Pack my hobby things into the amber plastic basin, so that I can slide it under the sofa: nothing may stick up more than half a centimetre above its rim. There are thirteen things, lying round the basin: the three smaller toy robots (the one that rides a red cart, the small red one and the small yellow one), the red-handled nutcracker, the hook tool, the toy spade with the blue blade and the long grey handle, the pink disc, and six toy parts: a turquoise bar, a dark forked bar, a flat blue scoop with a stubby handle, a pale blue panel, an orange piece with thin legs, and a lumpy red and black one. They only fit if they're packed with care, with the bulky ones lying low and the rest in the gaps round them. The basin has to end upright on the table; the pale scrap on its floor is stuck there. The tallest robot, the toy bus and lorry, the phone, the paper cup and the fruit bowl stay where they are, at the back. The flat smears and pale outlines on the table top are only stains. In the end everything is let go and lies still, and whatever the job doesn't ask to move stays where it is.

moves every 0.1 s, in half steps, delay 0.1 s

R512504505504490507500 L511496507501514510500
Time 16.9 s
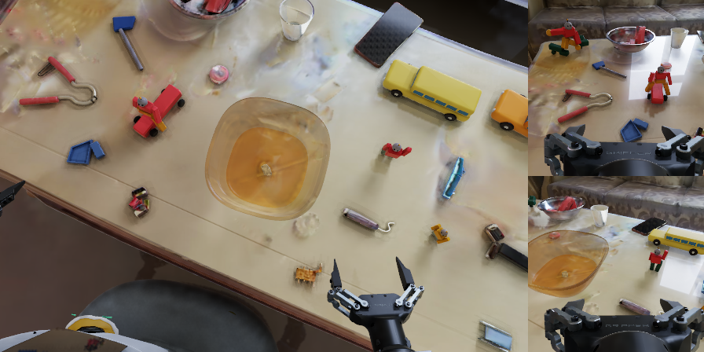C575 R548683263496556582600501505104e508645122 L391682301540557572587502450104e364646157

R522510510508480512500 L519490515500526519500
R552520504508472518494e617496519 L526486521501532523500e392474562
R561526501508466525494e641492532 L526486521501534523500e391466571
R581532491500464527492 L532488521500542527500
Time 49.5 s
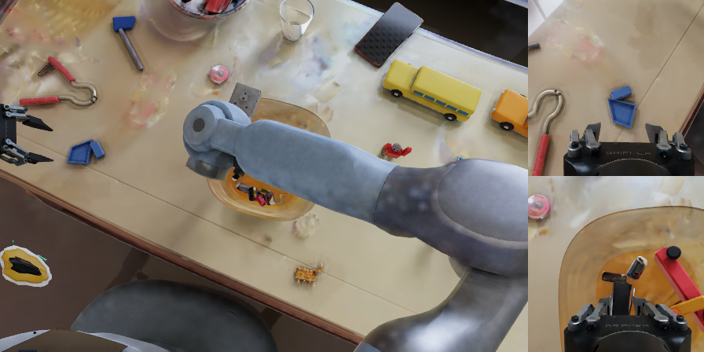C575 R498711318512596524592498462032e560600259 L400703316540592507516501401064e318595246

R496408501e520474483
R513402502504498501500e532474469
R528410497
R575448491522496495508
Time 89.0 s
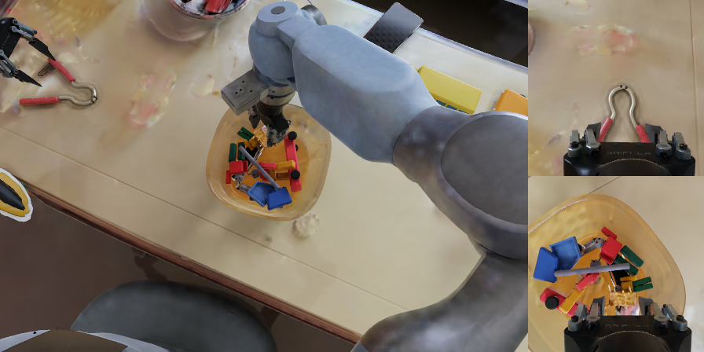C575 R505700321493600493440502580047e556582261 L392703356539592488469501405063e352585290

R549442488499524504500
R570480482498548507500
R593508474496566506500
R591512475496572508500
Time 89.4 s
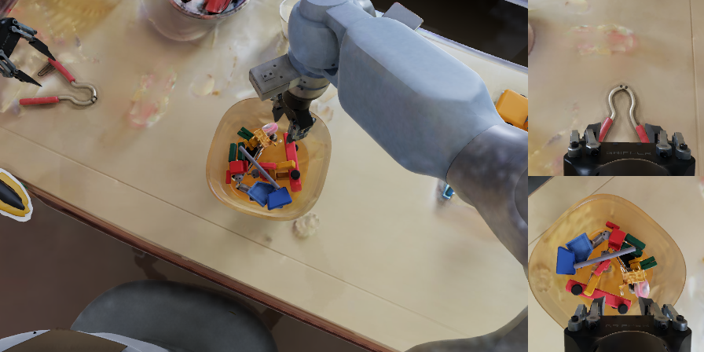C575 R516691319488599495461500592047e565577251 L392703356539592488469501405063e352585290

R593514474499574509500
R594516472499576509500
R591518469499576509500
R591518471499574509500
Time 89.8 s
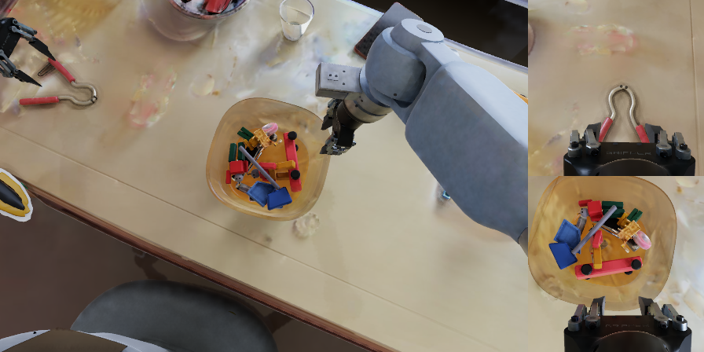C575 R535693315481598503515500599047e577581235 L392703356539592488469501405063e352585290

R590516473501574508500
R591516475502576508500
R590516473504576507500
R589516471506574506500
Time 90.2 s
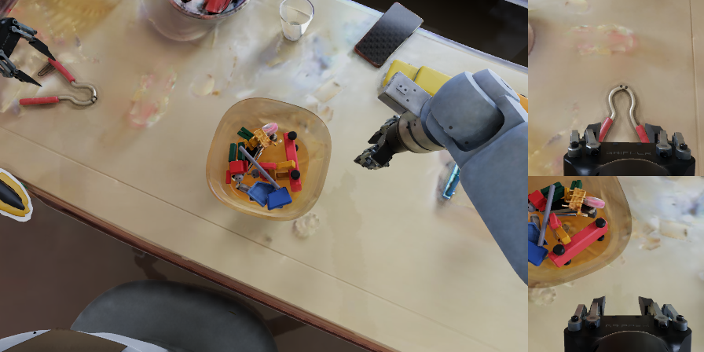C575 R555695312481597516565501576047e586585218 L392703356539592488469501405063e352585290

R589516471506574506500e508464441
R593514470506574504500
R600512472506574500500
R597516469506574500500e506502448
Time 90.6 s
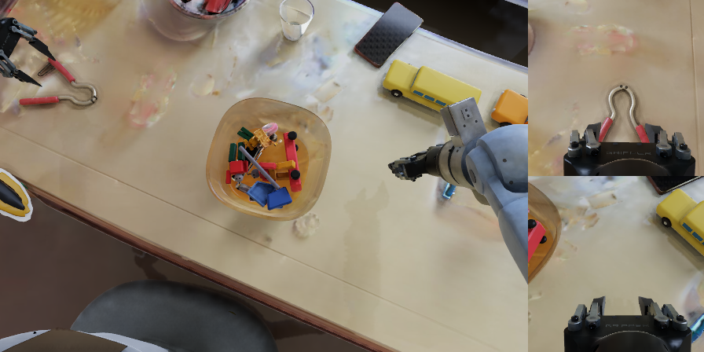C575 R574697308489595531596501529047e588583204 L392703356539592488469501405063e352585290

R589516471506572500500
R588516472506572500500
R572514477506560500500
R559512481504548499500
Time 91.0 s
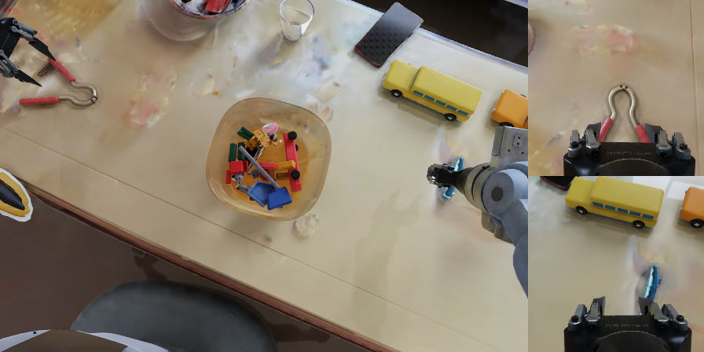C575 R594700303507593537597501477047e589585196 L392703356539592488469501405063e352585290

R548510485504540499500e500490506
R544508486503536497500e499488511
R526504490499520498500
R506502498
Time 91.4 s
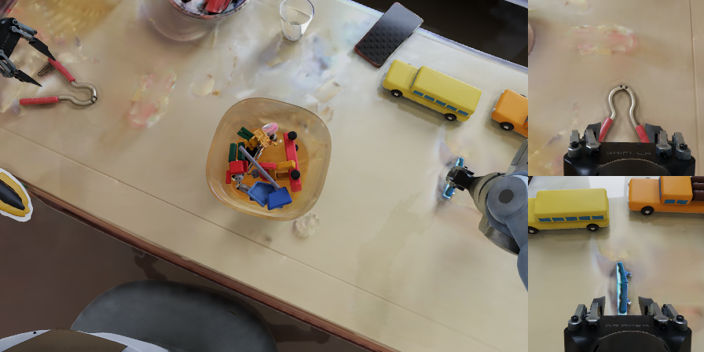C575 R604701301519591536587502451047e589585195 L392703356539592488469501405063e352585290

hold
R497504499
R497504497
R497504497
R497504497
R497502499
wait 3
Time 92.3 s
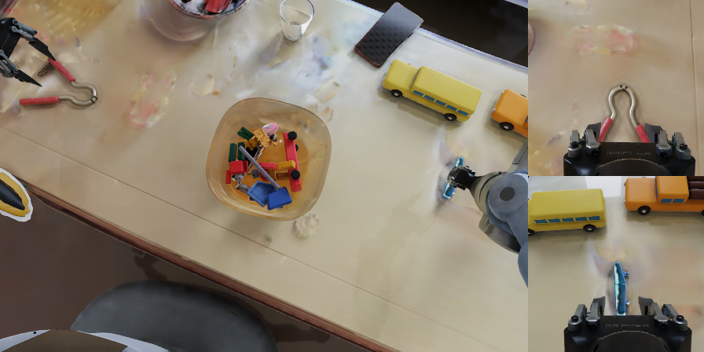C575 R604701301519592536586502450047e589585196 L392703356539592488469501405063e352585290

R504518505
R508534512
R514550517
R518556517
R517548513
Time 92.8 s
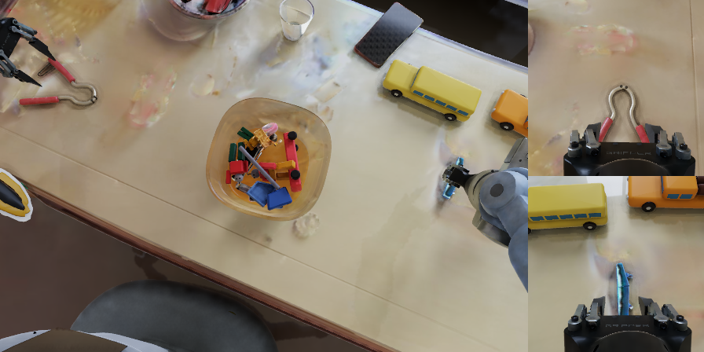C575 R605708304518592536587502450047e589585203 L392703356539592488469501405063e352585290

R516536512
R513528513
R512524511
R509514508501500497461
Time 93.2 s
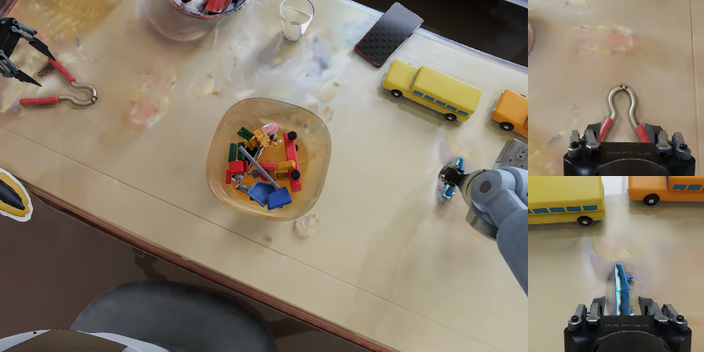C575 R607716306518592535587502450047e588587210 L392703356539592488469501405063e352585290

R506506506501500497461
R504500505502500499471
R503498503500500500489
R503498501500500500489
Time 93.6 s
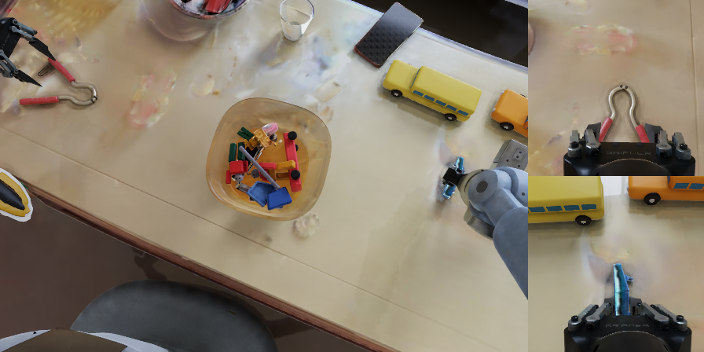C575 R607718306519592535587501450020e587587212 L392703356539592488469501405063e352585290

R503498501500502500489
R503480501
R501462504
R496434506
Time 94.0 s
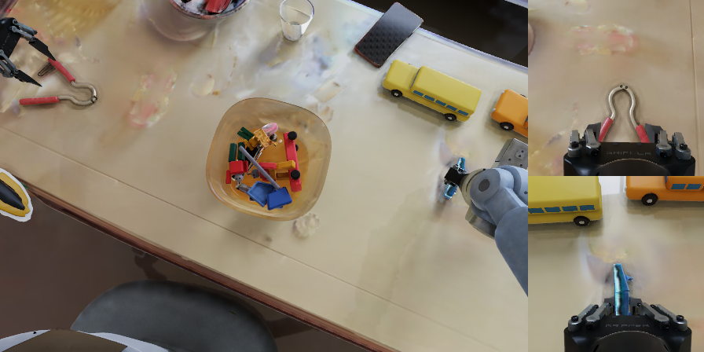C575 R608716306519592535586501450020e588587210 L392703356539592488469501405063e352585290

R492416507
R459416517508486499490
R426426526515472500490
R390448525517454501490e502486455
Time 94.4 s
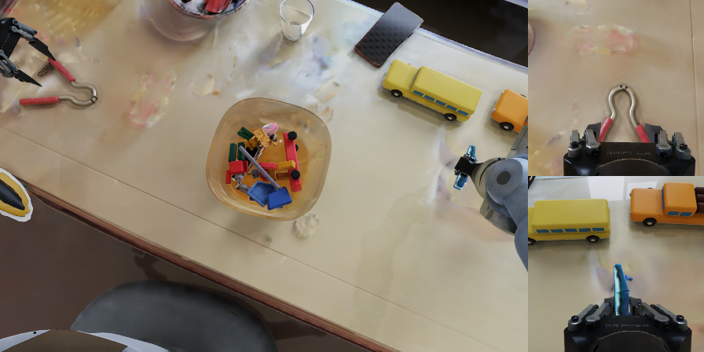C575 R604701308519590539589501455020e588583202 L392703356539592488469501405063e352585290

R375460530518444498490e500488466
R368470528516438499490
R366474528515436500490
R372478527512436498490
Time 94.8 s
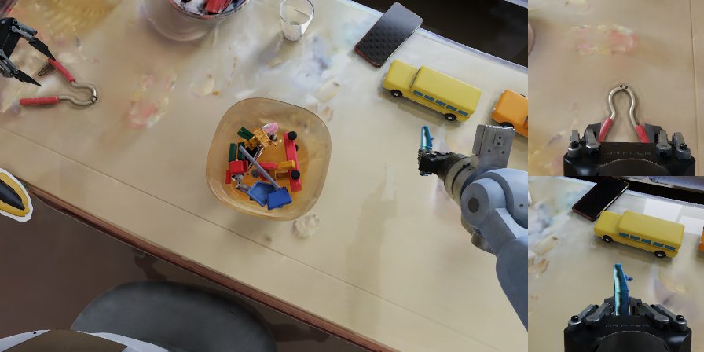C575 R580693314500585553600503495020e589581197 L392703356539592488469501405063e352585290

R371482529508436498490
R371486531503436497490
R373492530503434495490
R380498530500434494490
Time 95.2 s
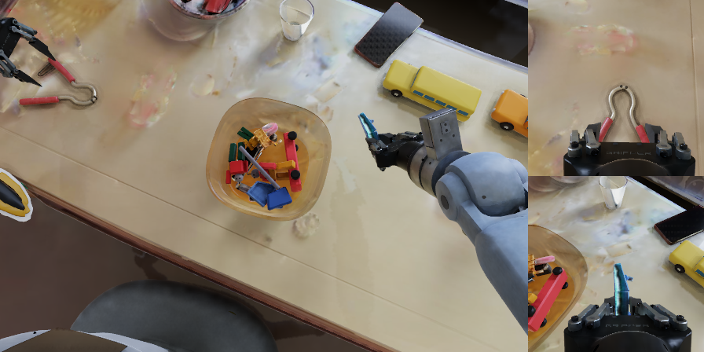C575 R553690319476582552591500541020e587577206 L392703356539592488469501405063e352585290

R380502530496434493490
R382504532493436490490
R385508533491438486490
R400510530489446487490
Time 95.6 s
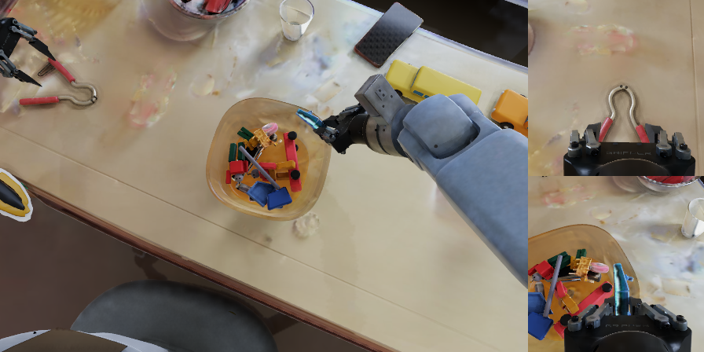C575 R527691324460586533561498579020e578571229 L392703356539592488469501405063e352585290

R416510527490454489490
R438510524492464488490e445506577
R446508522493472490490e451510562
R471504514496486495490
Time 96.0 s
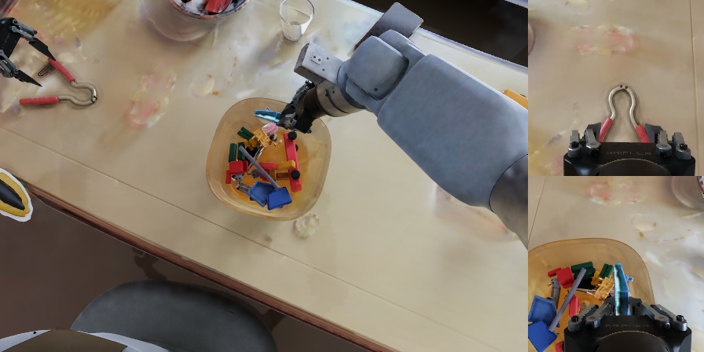C575 R510693327461591513533501594020e566570248 L392703356539592488469501405063e352585290

R490500509
R503500503
hold
hold
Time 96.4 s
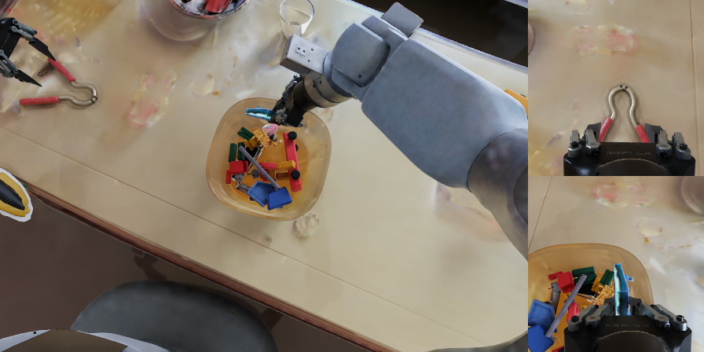C575 R508693329461592511530501596020e562571252 L392703356539592488469501405063e352586290

R506514500 L506518498
R509530501497498499490 L513534496
R508544499 L522552489
R503546501 L526556490
R502540499 L520548491
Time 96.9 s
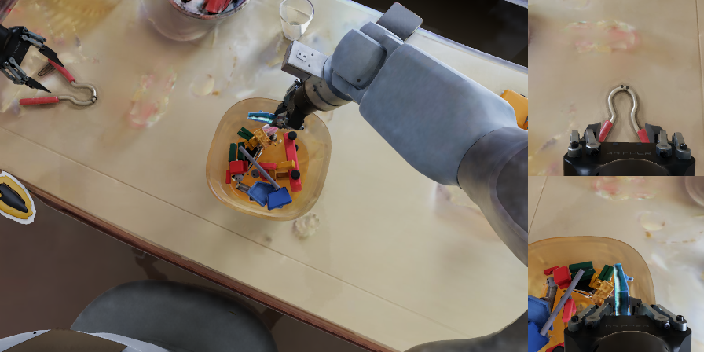C575 R509699329462592509529502596020e562574254 L395710355539591488469501405063e353588291

R502530499 L515538495
R501516502500500500514 L515528500
R501508502500500500509 L516526497
R499502503500500500506 L510516499501500502465
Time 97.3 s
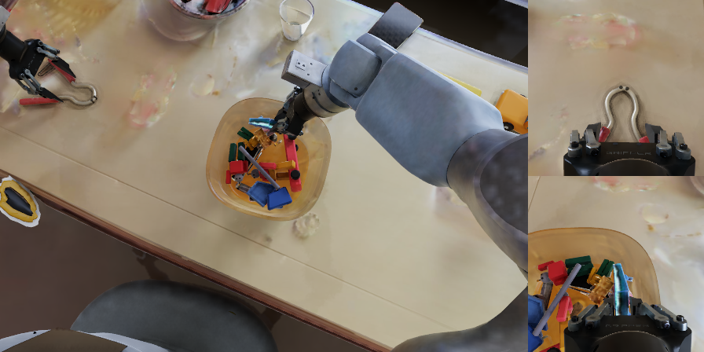C575 R509705329462592509529503596025e561577255 L397717353538592488469501405063e356592293

R498502501 L506508500499500503465
R498482501 L504504499498502501474
R500462500 L502502499500502500485
R505432496 L499504498500500500485
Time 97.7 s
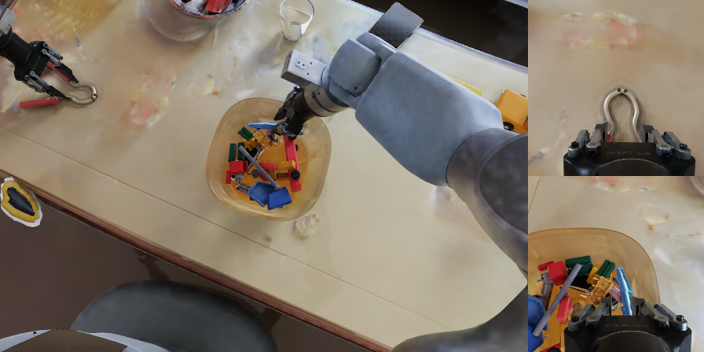C575 R509703329462592509529503596028e561576254 L399719354538592488469500405044e357593294

R512414492 L499502498500500500485
R543426471504500507518 L503484497
R572448449506498513518 L509466495
R599472428504500518532e581512392 L542450493505492490490
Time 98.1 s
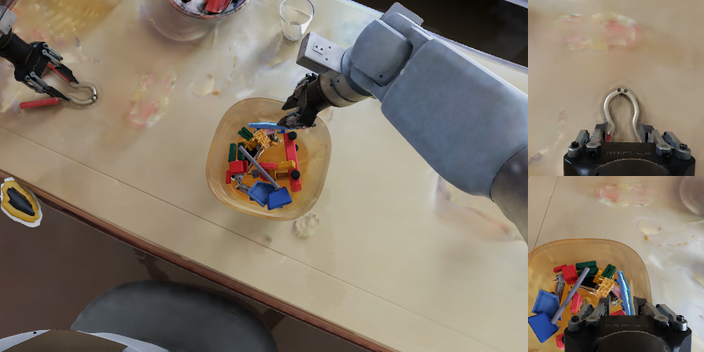C575 R515689325459591511528501596038e567569245 L399717353538592488469500405044e356592293

R598472426505498523523e577526387 L574446487510484478490
R601472430508498525533 L608454469510470465490
R604474431507498523522 L630458467511458455490
R597476442506500519528 L635462456504454461490e437516447
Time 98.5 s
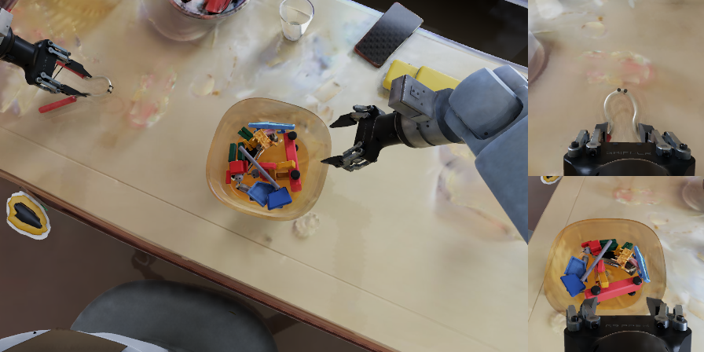C575 R535683310444582512525502597075e581573224 L414709351554584503488511401044e347587286

R589480450506500517517 L635464455497454470490
R564484465506500511517 L645460453489456480490
R549492476502502508509 L638464453484456490490
R521494487501500504505 L640462453481460506490
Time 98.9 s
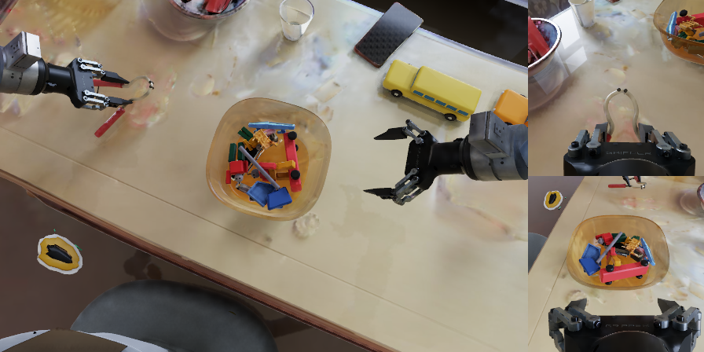C575 R550680300436575515524502597100e586577212 L438703346562575523526507404044e341589281

R510498499 L640462453478464516490
L632458460482474523490
L614464470485480526490
L588470480491488524490
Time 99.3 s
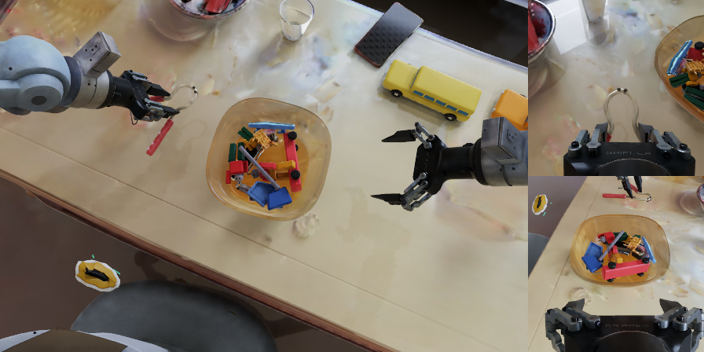C575 R552680299435575515524502597103e586578211 L462698337544586525551498414044e354587291

L566474491494492521490e606452542
L533484504497496511490e566458521
L510488511
L493500511
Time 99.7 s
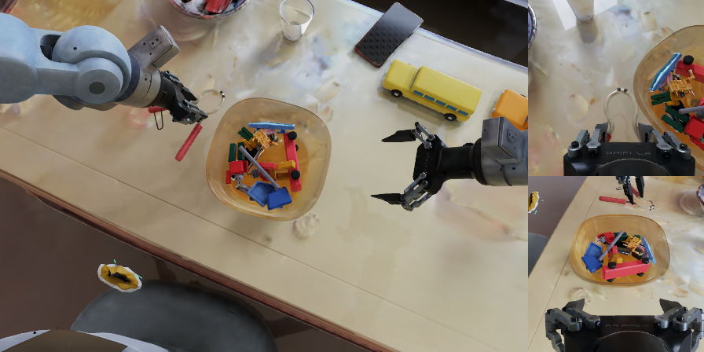C575 R552679299435575515524502597103e586578211 L474695334533592522555500416043e371581299

L499498504
L499496504
L499496504
L499496504
hold
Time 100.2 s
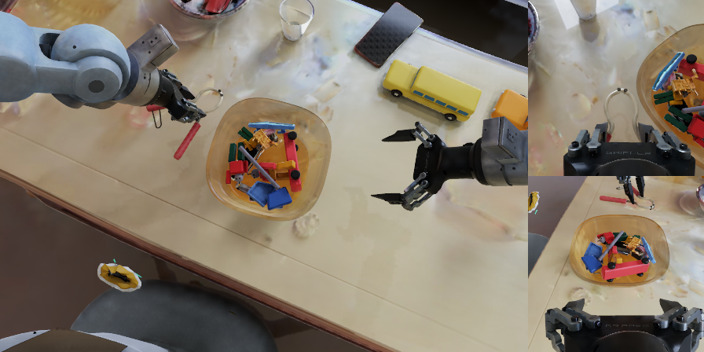C575 R552679299435575515524501597103e586578211 L473695335533592522555501417043e371581299

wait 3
L520500496
L539500492
L577496479e580476519
L601496474e603472519
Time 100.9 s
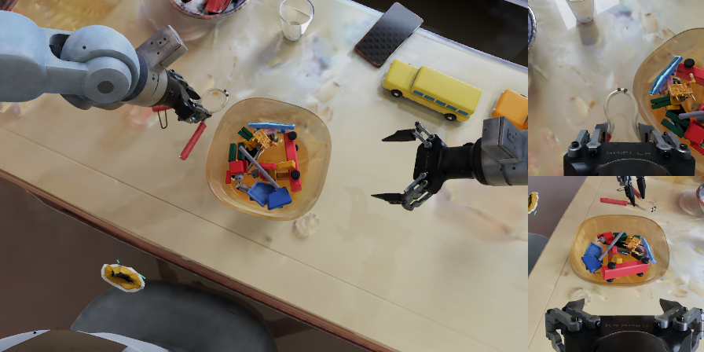C575 R552679299435575515524501597103e586578211 L478694334532592522556501417043e376580300

L613494472
L617496473
L617502471
L607508474e600514504
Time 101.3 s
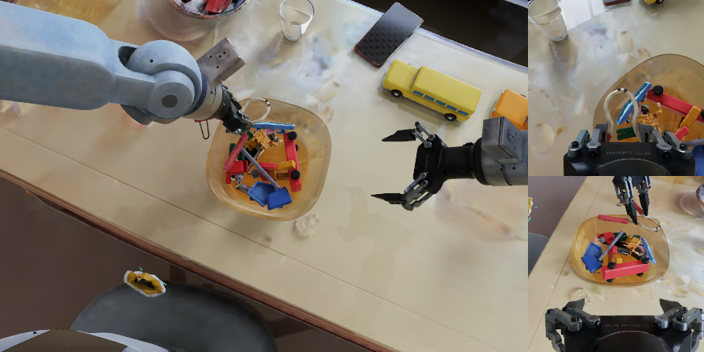C575 R552679299435575515524501597103e586578211 L500694329532592523555501417043e396578304

L566530483e568522501
L534546493
L506548498
L504538494
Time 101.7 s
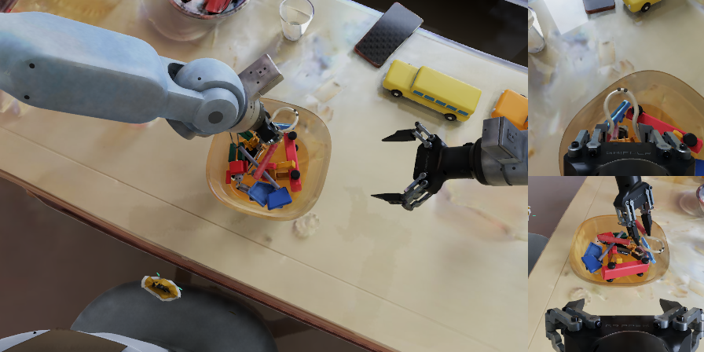C575 R552679299435575515524501597103e586578211 L511699326533592523555501417043e408582304

L503520495498500501514
L503512495498500501509
L503504495498500501507e496512501
L502504493e496512501
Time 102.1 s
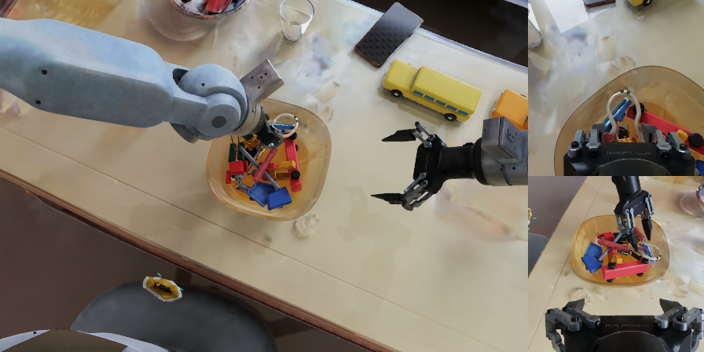C575 R552679299435575515524501597103e586578211 L511703326532592523555501417051e409585304

L501484496
L497464497
L467442496502504499509
L441436494504506499509
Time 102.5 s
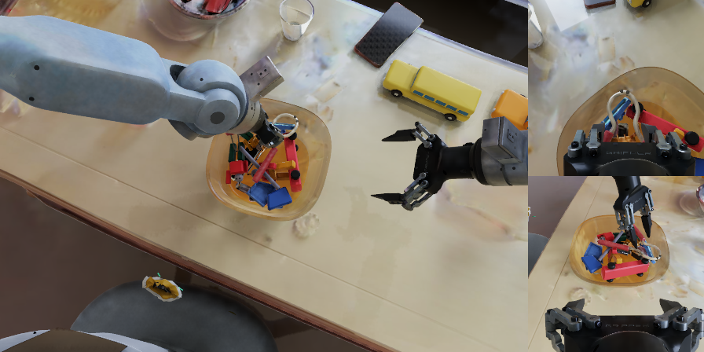C575 R552679299435575515524501597103e586578211 L510699326532592522555501417053e406583304

L403444491505506503520
L381456484506508504516
L369462484502506506525e395432467
L368462482497502503517e395430456
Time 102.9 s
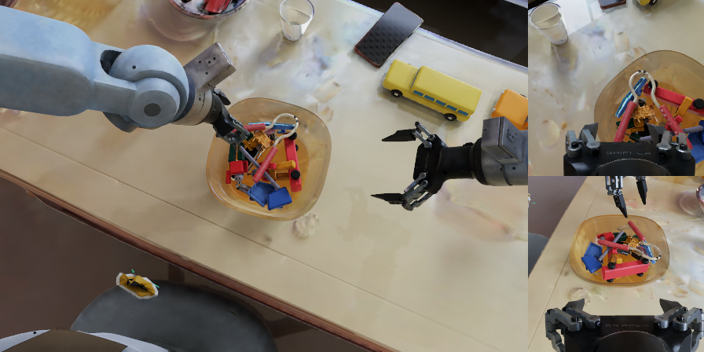C575 R552679299435575515524501597103e586578211 L490688326532592524552504415074e388573301

L383462489498498501521
L396468489495494497514
L426478486494496496513
L445484492497496497507e459464465
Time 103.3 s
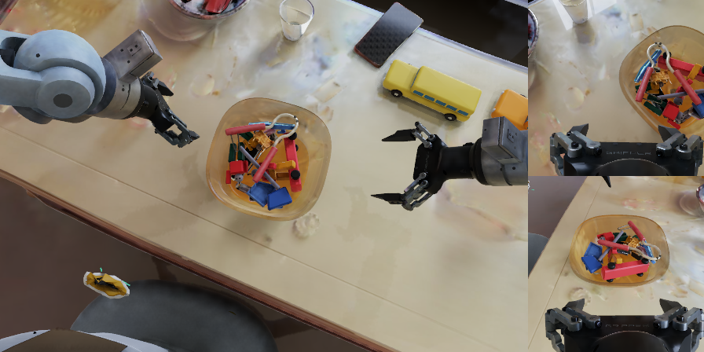C575 R552679299435575515524501597103e586578211 L468681324532592523554502416097e369564293

L474494492e494466481
L489496497
L500502494
L501502496
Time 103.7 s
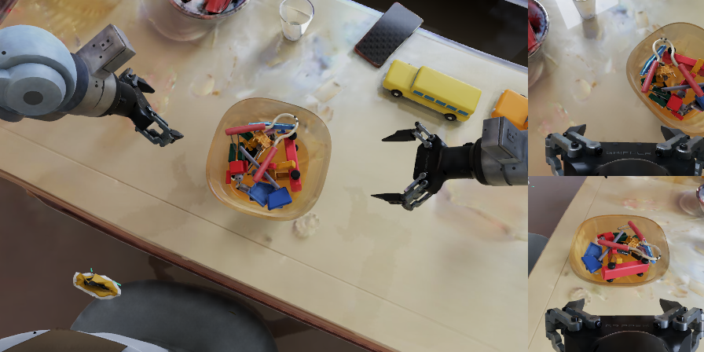C575 R552679299435575515524501597103e586578211 L463679324533592522555501417102e364560289

L501502496
L501502496
L501502496
hold
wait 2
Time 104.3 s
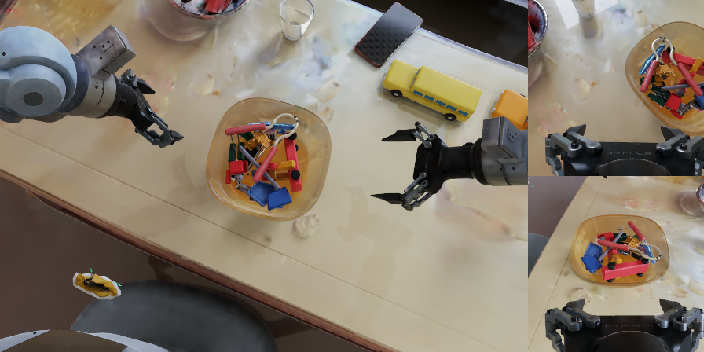C575 R552679299435575515524501597103e586578211 L463680323533592522555501417102e364560289

hold
hold
hold
hold
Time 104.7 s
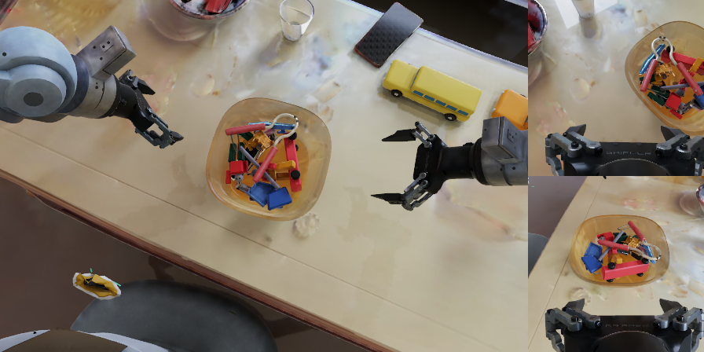C575 R552679299435575515524501597103e586578211 L463680323532592522555501416102e364560289

hold
hold
hold
hold
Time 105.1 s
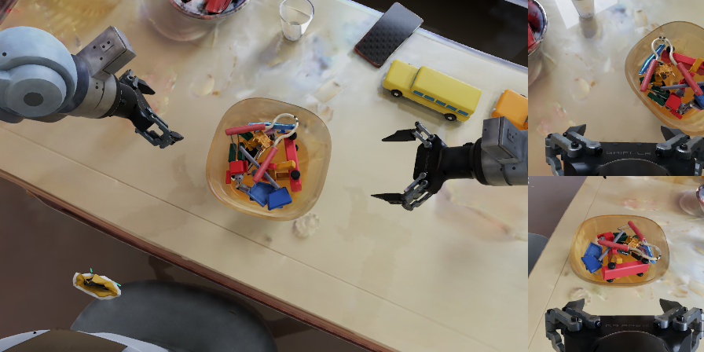C575 R552679299435575515524501597103e586578211 L463680323532592522555501416102e364560289

hold
hold
hold
hold
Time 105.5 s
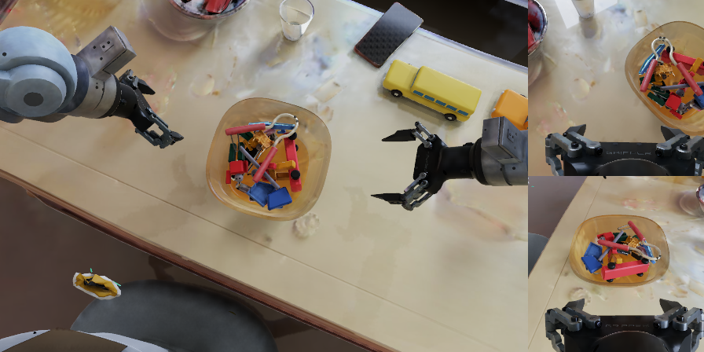C575 R552679299435575515524501597103e586578211 L463680323532592522555501416102e364560289

done
